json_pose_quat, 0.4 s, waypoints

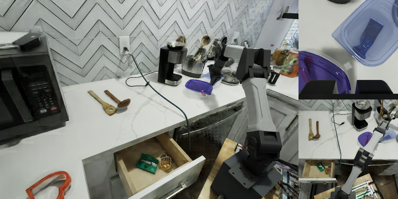R 461 -303 71, 39 -27 -88, -50 -86 5, 5. Camera -73 503 474, 72 -44 -53, -49 -87 5
{"arm": {"position": [0.461, -0.303, 0.071], "rotation": [0.085, 0.938, -0.247, 0.229], "gripper": 0.005}}

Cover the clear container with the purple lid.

{"arm": {"position": [0.474, -0.310, 0.073], "rotation": [0.093, 0.931, -0.244, 0.256], "gripper": 0.000}}
